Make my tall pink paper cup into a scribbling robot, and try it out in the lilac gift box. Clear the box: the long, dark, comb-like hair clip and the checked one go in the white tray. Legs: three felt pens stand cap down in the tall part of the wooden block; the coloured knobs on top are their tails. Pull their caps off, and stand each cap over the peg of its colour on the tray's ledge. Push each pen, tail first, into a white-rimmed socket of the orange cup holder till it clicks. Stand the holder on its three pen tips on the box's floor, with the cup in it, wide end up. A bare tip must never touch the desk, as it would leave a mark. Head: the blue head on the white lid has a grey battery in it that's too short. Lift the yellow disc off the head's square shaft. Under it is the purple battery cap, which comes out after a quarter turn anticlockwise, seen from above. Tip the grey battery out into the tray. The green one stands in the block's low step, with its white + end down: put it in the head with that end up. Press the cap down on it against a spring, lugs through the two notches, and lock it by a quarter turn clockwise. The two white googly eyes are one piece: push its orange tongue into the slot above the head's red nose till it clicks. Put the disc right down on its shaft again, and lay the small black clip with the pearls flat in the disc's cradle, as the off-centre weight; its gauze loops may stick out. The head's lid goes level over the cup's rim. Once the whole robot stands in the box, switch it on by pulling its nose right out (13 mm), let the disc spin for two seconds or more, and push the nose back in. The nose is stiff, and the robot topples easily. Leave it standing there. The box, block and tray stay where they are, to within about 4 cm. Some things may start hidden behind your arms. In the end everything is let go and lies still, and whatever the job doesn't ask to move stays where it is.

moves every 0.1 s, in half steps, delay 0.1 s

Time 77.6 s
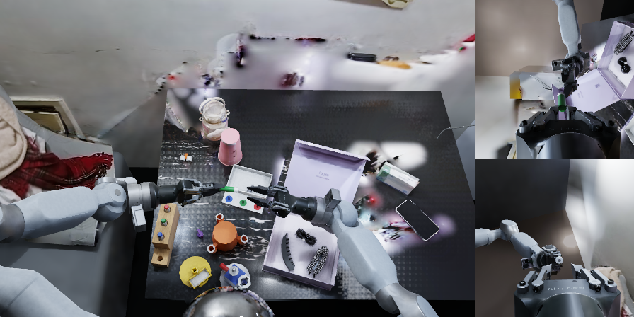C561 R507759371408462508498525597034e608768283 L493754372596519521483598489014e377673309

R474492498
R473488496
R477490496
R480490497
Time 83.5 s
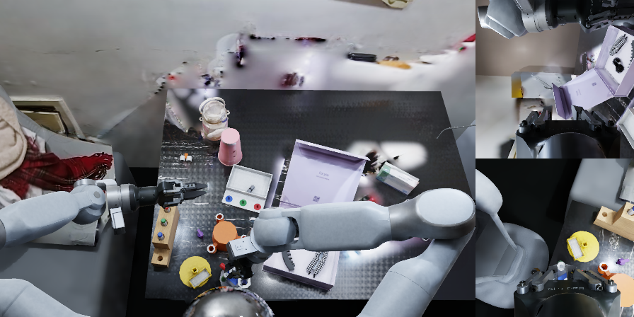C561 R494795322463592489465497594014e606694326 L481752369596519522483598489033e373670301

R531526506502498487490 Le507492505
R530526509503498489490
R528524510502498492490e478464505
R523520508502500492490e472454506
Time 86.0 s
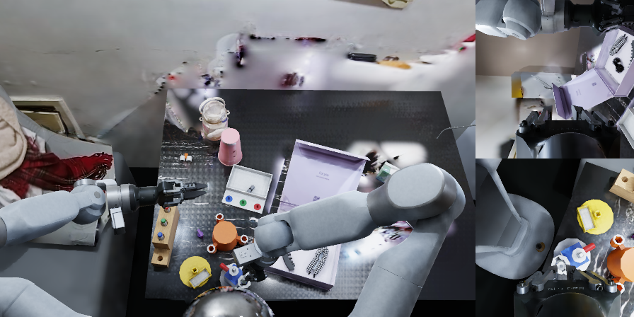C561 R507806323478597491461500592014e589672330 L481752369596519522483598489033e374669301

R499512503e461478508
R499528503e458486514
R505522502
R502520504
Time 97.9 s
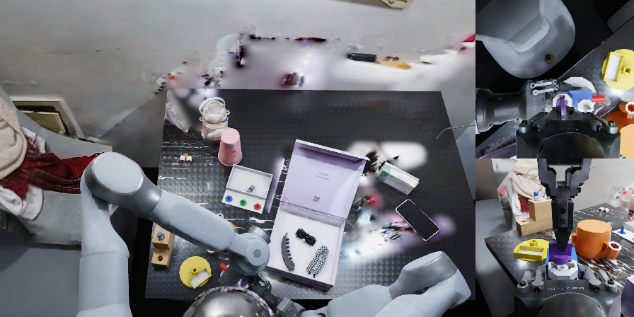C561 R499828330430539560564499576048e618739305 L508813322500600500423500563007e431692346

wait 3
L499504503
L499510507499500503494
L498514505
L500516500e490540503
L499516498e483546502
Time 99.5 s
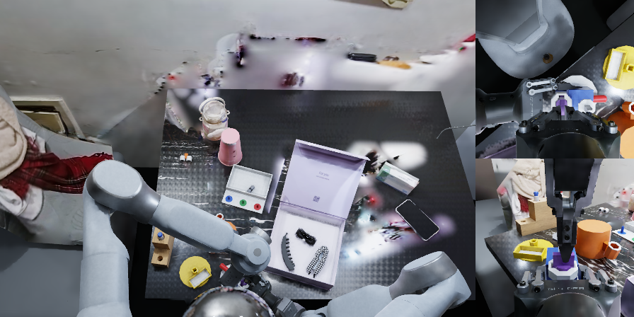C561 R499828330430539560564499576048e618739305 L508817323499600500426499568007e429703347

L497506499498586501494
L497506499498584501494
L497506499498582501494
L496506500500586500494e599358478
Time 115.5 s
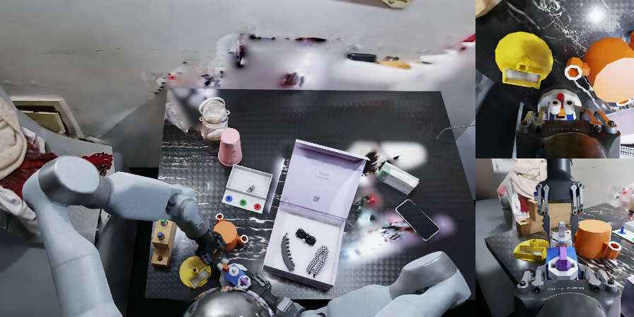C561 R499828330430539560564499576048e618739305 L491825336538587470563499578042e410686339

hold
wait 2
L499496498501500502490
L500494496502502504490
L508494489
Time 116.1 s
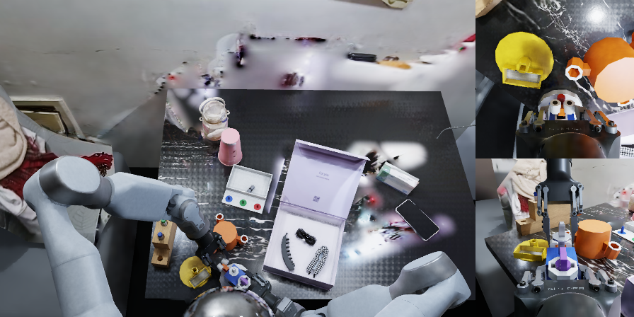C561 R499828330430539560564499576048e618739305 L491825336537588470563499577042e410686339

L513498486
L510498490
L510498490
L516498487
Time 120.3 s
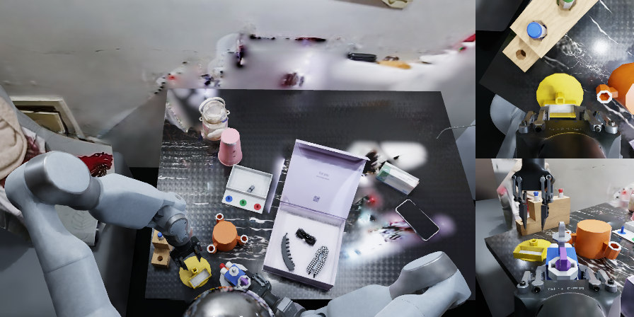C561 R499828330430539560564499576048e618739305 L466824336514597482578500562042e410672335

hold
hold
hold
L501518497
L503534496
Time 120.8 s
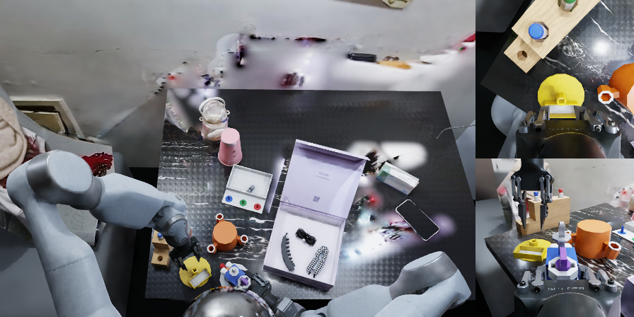C561 R499828330430539560564499576048e618739305 L467825335514597482578500562042e412672335

L501530497
L502524499e523510513
L503524501e527508512
L500522496
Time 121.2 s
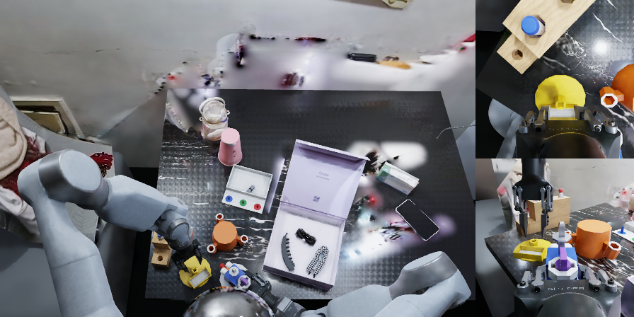C561 R499828330430539560564499576048e618739305 L467830335514597483578500562042e414675337

L499518498
L501516497
L499518498
L500518500e518508508
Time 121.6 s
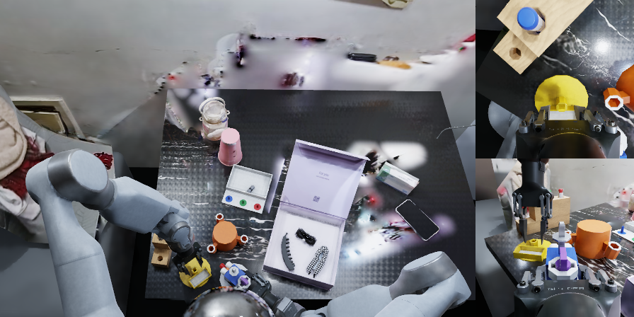C561 R499828330430539560564499576048e618739305 L468833334514597482578500562042e417677339

L500514500e520504507
L500508500501500502460
L499504498501498502460
L500502500500498500470
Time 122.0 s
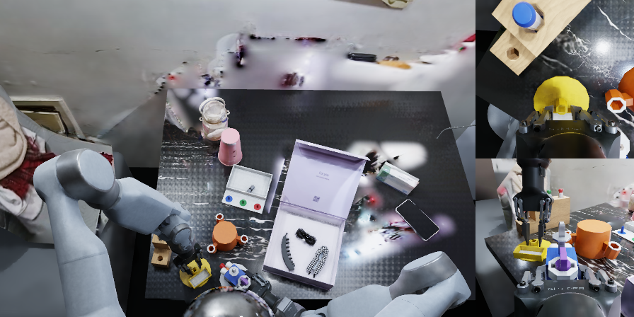C561 R499828330430539560564499576048e618739305 L468835334514598483578500562024e419677340

L499502498500500500482
L499502498500500500482
L499502498500500500482
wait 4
L499478498
L499454498
L501438502
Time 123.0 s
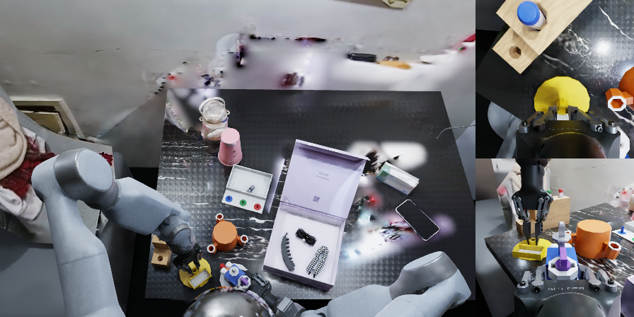C561 R499828330430539560564499576048e618739305 L468832334514598483578500563019e418675339

L503438501
L520420498500498500490
L536404494500494500490
L556404494502492499490
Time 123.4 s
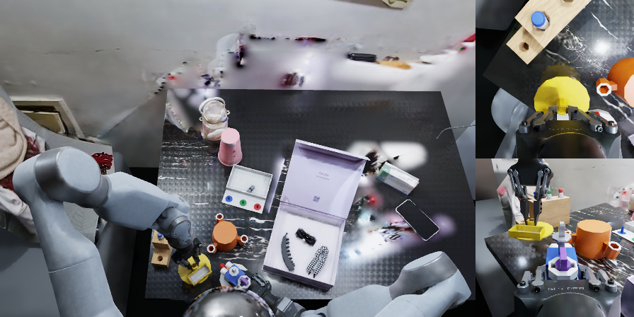C561 R499828330430539560564499576048e618739305 L470818333514598483577501564019e416665334

L567412489502490499490
L570434487502490499490
L567454489500492500490
L558468489500492500490
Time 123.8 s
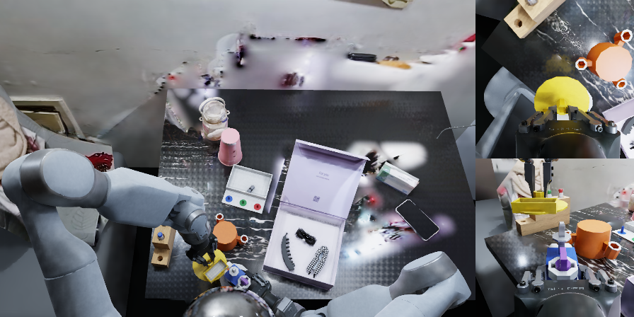C561 R499828330430539560564499576048e618739305 L484802330515598484571501571019e418655328

L538478498e496504502
L533496498502496499490e495518512
L535506493499494498490
L536506494499494498490
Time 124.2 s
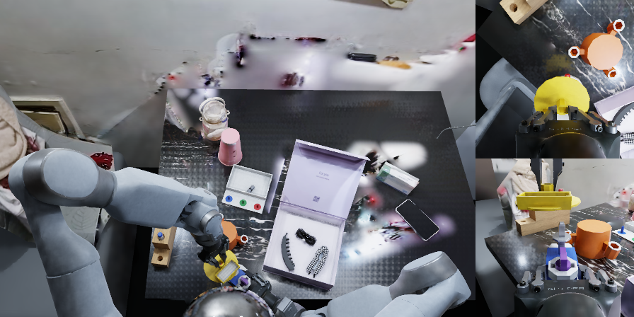C561 R499828330430539560564499576048e618739305 L491800330516598486568500573019e420656329

L527506499
L523504501500496500490
L521502500e496522514
L519502501e489524513
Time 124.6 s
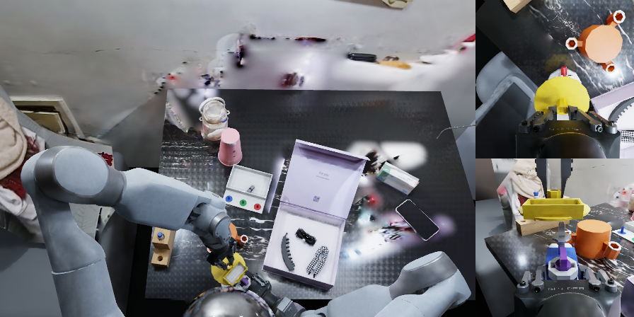C561 R499828330430539560564499576048e618739305 L495802329516598486566500575019e423658332

L517502498500498500490
L516502500
L516502500500498500490
L510500501e494514506
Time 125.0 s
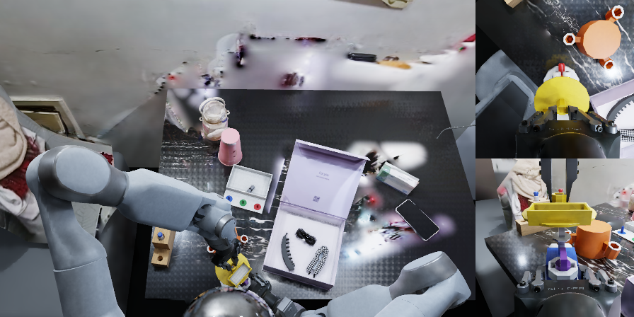C561 R499828330430539560564499576048e618739305 L499803328516598486564500576019e422662334

L505498502e490512503
hold
hold
hold
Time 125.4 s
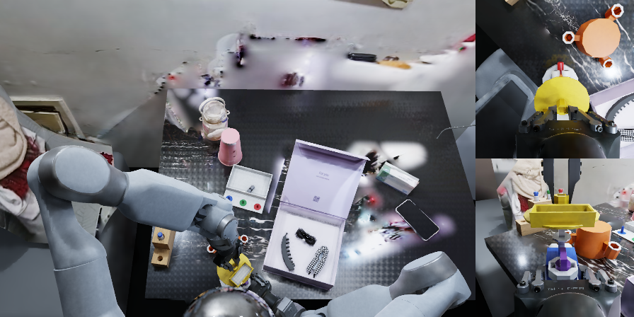C561 R499828330430539560564499576048e618739305 L499802328516598486564500577019e422664335

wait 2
L500506504
L500514504499498498490
L499524503
L498526501
L500518500e492526511
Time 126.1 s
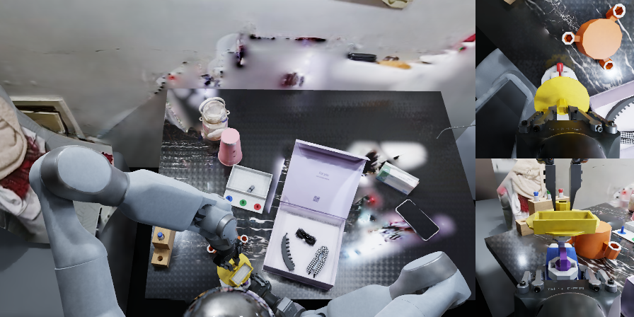C561 R499828330430539560564499576048e618739305 L499806329517597486564500577019e421666336

L502516499e490526510
L502514499
L500514500
L501516502
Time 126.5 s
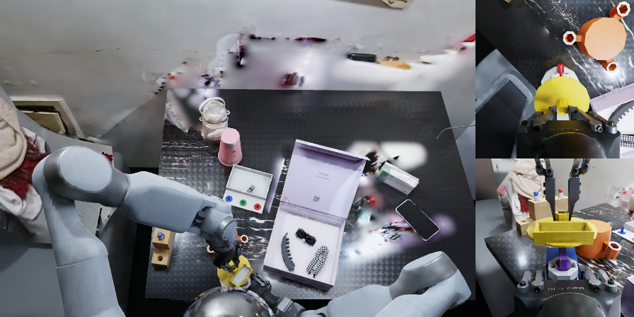C561 R499828330430539560564499576048e618739305 L499809329517597486564500577019e421670338

L500516500
L500516500
L500510500e494518506
L500504500e493514504
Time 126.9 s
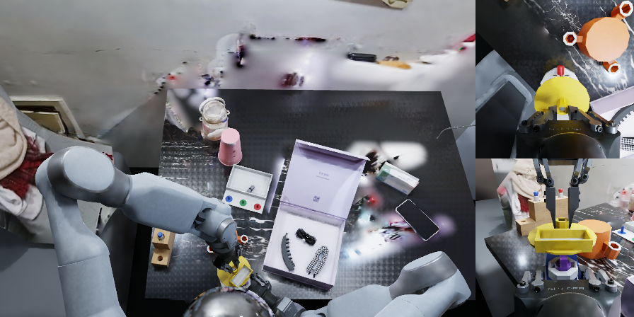C561 R499828330430539560564499576048e618739305 L499811329517597486564500577019e421672338

hold
hold
hold
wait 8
R500500500500500500528 L500504500500500500518
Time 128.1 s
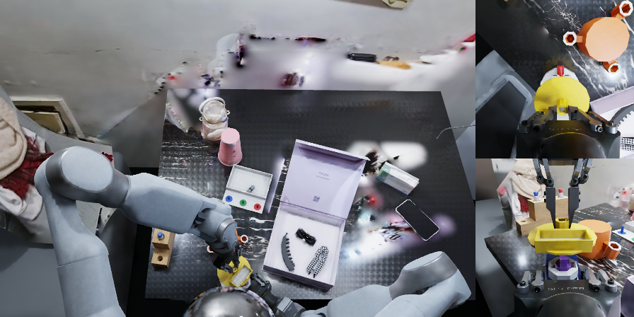C561 R499828330430539560564499576048e618739305 L499811329517597486564500577019e420673339

R500500500500500500528 L500504500500500500518
R500500500500500500524 L500504500500500500515
R500500500500500500508 L500500500500500500505
hold
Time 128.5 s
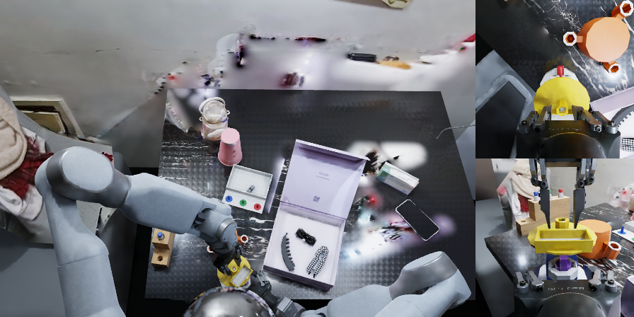C561 R499828330430539560564499576074e618739304 L499812329517597486563500577035e419672338

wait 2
R516492487 L496470505
R531482474 L490442507
R537482471 L492436511
R535480472 L472474515501492502500
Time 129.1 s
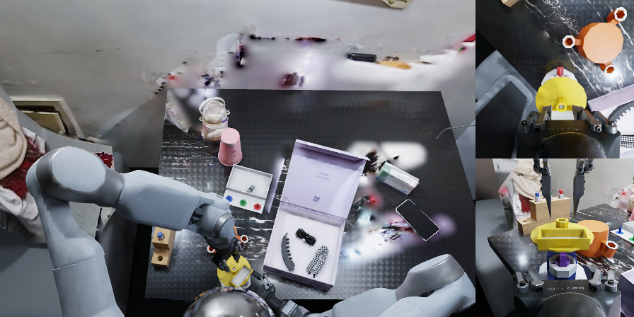C561 R502826327430539559564499577074e621737302 L498805330517597486563500577035e417669336

R537478471 L449508523502484504500
R536482469e535478451 L440522524502480504500
R542472489494500494500e544450447 L442520523502482504500
R552462508491500487500 L438520525502482504500
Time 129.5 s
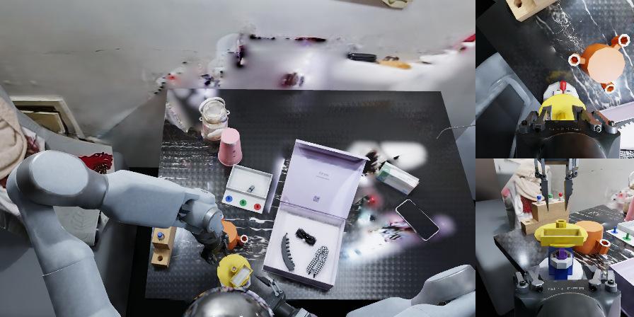C561 R510822322430540559564499577074e628731294 L488806335517598489555500584035e410668333

R550452521492500489500 L444520526502482504500e452516483
R548456529490500485491 L469510515501490502500e469512489
R550460541487500480491 L492502502
R546452550488500482493
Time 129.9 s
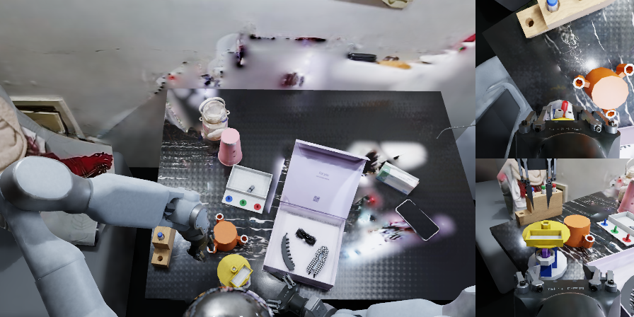C561 R520816325435554553563499578070e636715281 L480809339516598491547500588035e403670330

R547454552488500482492
R550458555487500480494
R546462555489500481500
R547468557489498481493
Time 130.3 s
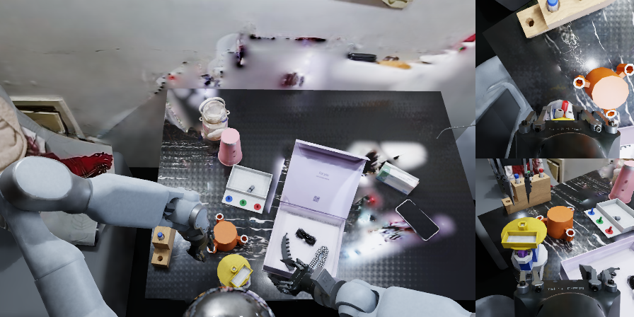C561 R532809334445571544562499579060e639706268 L480809339516598491547500588035e403670330

R550476555487498480494
R548478556489500481500
R548486554489498479495
R552492554486496478495e493488545
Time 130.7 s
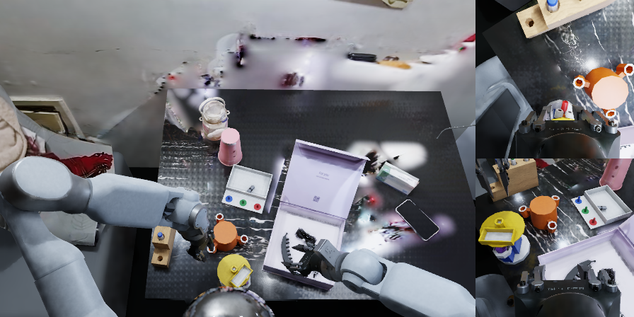C561 R541807342456583534560499580053e639703270 L480809339516598491547500588035e403670330

R548494554489498481500e491486546
R549500553487500480500
R551508547486498478500
R548506554489498481500
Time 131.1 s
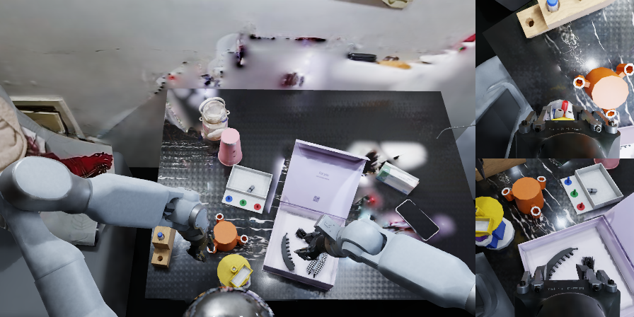C561 R550807350466591525558499581050e637699279 L480809339516598491547500588035e403670330

R529504532493500488500e476446556
R528506526494500489500e474452548
R527510520492498489500
R527510524494498489500
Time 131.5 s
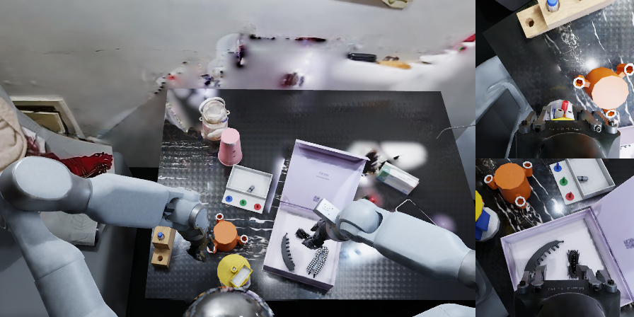C561 R556808356475595519557499582050e632691290 L480809339516598491547500588035e403670330

R522510520495500491500
R519508515494500494500e471460539
R514506513495500496500e468454538
R517504514498500492500
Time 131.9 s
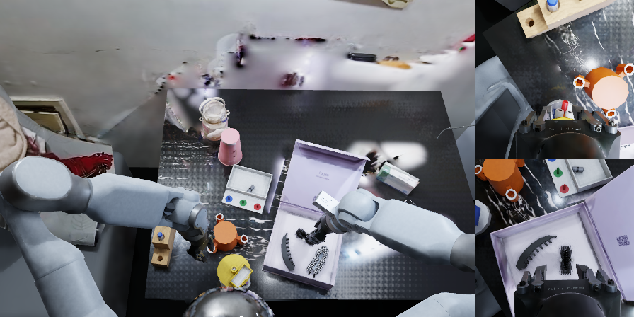C561 R560810360480597514557500582050e627685298 L480809339516598491547500588035e403670330

R515504510496500493500
R513504511
R512504509498500496500e466460530
R506504503e470462525
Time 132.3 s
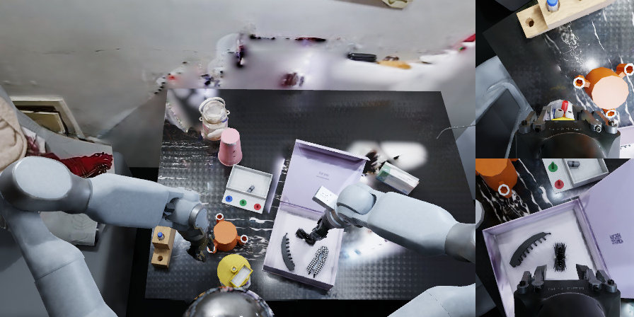C561 R561811361482598513557500582050e624681302 L480809339516598491547500588035e403670330

R509500504
R504502503
hold
hold
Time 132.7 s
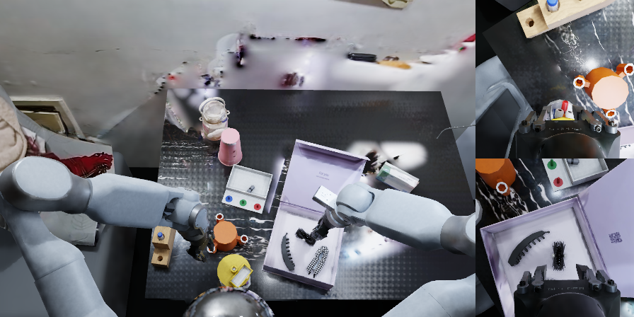C561 R562811362484598512556499583050e620678306 L480809339516598491547500588035e403670330

hold
R496530500
R491556500500498500500
R491552496e468504545
R492542502e462496543
R498540505
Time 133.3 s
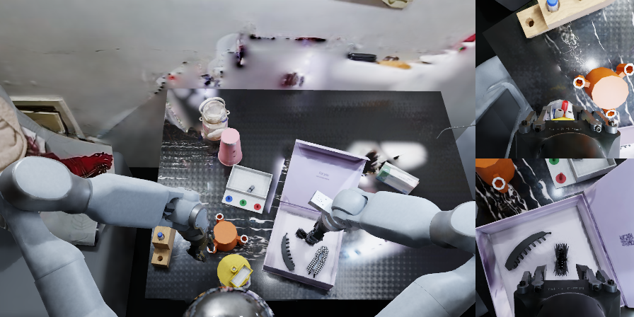C561 R560821362483598513556499583050e617680311 L480809339516598491547500588035e403670330

R499540503
R498524501
R495516503e474492523
R494516506e469490526
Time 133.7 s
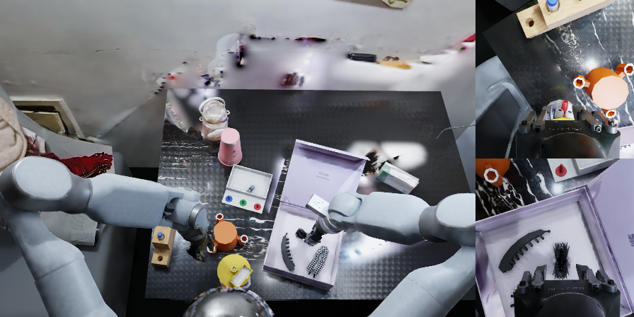C561 R560826362483598512556499583050e613682316 L480809339516598491547500588035e403670330

R504518503
R503518501
R500518500
R496516502e484502516
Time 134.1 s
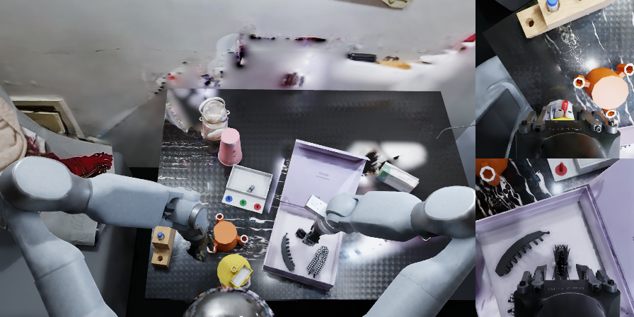C561 R559830363484598512556499583050e609682320 L480809339516598491547500588035e403670330

R496514505e482500517
R501510502
R502506499500498500460
R502502499500498500460
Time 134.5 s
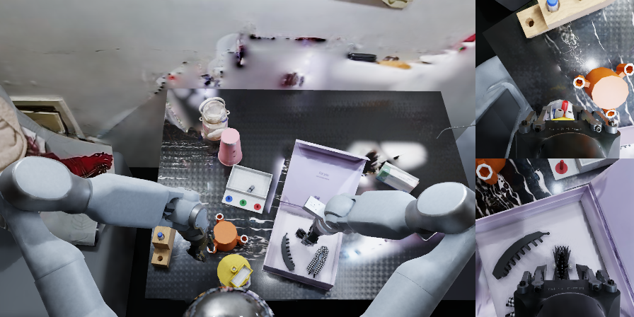C561 R559832364484598512556499583045e607682322 L480809339516598491547500588035e403670330

R502500499500500500460
R500500500500500500479
R500500500500500500482
R500500500500500500482
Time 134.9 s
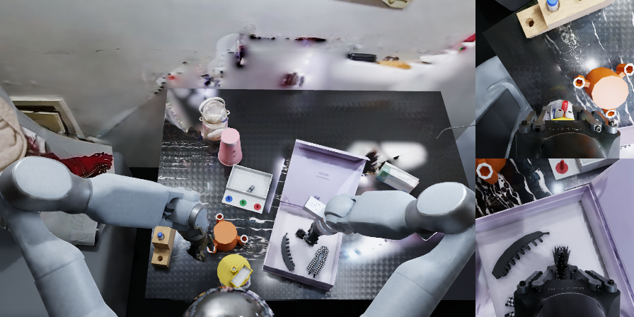C561 R559832364483598512555499583019e607681321 L480809339516598491547500588035e403670330

R500500500500500500482
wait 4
R500468500
R500436500
R498416501
R499416498
R484422488500490500490
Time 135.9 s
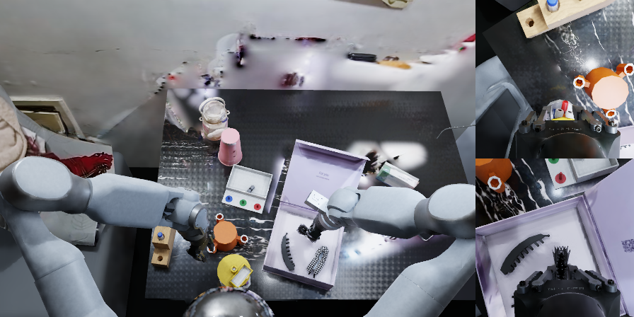C561 R559818364484598512555499583019e608672316 L480809339516598491547500588035e403670330

R471428480500480500490e475434479
R459442470500470500490e461436492
R454452466500462500490
R449462462498462501490
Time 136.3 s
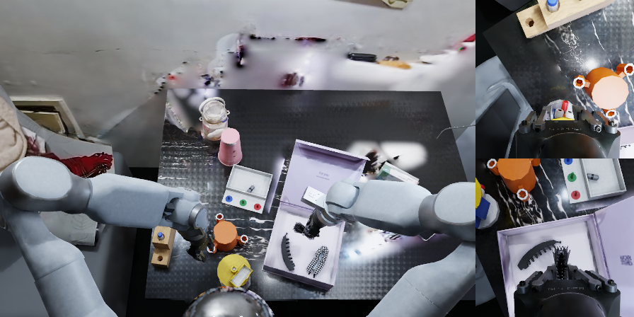C561 R553807360482598509541499591019e605662313 L480809339516598491547500588035e403670330

R449464464500462500490
R446466463500462500490
R445470462500462500490
R446474463500462500490
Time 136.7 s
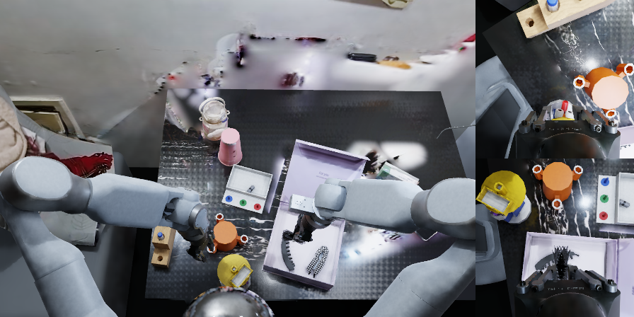C561 R543800352480598504515499599019e599656313 L480809339516598491547500588035e403670330

R446476463500462500490
R449482464500462500490
R448484462500460500490
R448488462500460500490
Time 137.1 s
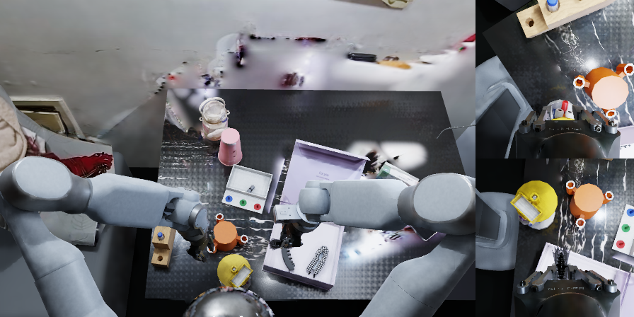C561 R531796345480598498484499599019e591651315 L480809339516598491547500588035e403670330

R448490462500462500490
R447496461500462500490
R447500461498462501490
R448504460497462499490e478518526
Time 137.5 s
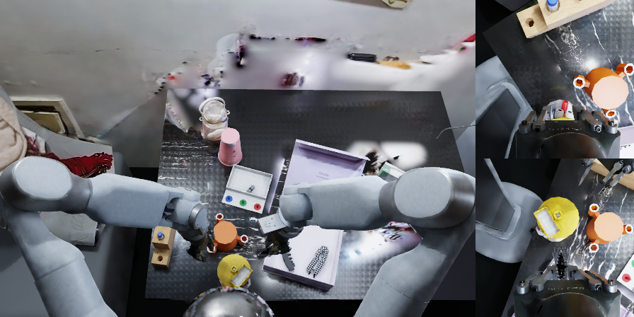C561 R520795338481598492458499591019e583650318 L480809339516598491547500588035e403670330

R449506462499462498490e482524530
R449510464498464501490
R459510470498470501490
R467510477500476500490e490526524
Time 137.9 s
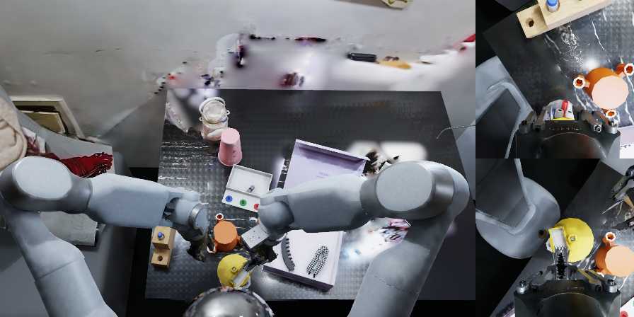C561 R512796331484598488439500579019e579653323 L480809339516598491547500588035e403670330

R482504487500486500490e513528516
R482504487499490503490
R482504492501490502490
R483506489500488500490
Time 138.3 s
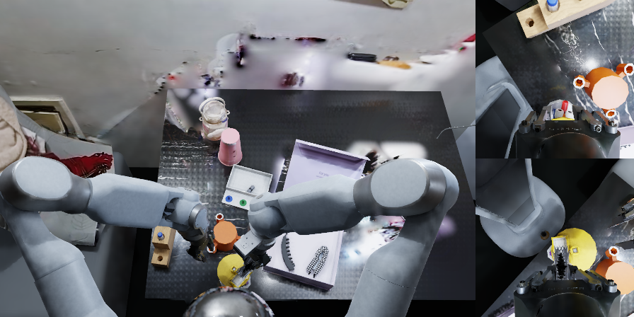C561 R508798328485598486431500572019e578657326 L480809339516598491547500588035e403670330

R486506492500490500490e510528515
R487504493500492500490e519534517
R484504491499492503490
R485504492500490500490
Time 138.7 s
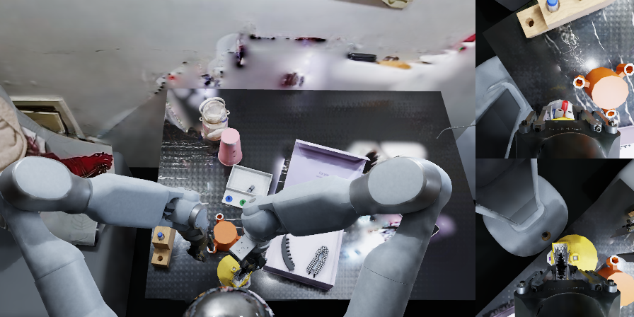C561 R505799327487598485426500567019e578661329 L480809339516598491547500588035e403670330

R489502492500492500490
R494500497e513520507
Re519520506
R498500496
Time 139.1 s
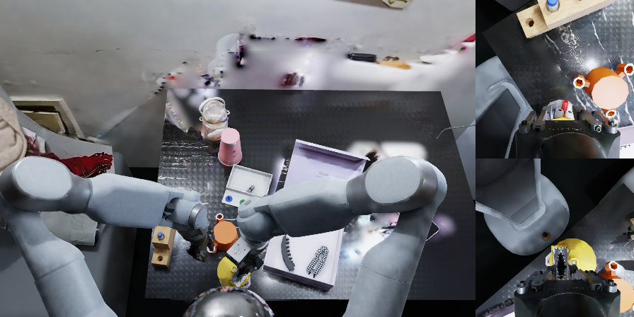C561 R504799326487598485423500564019e577663330 L480809339516598491547500588035e403670330

hold
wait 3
R501506497
R501512497500496500490
R501518497
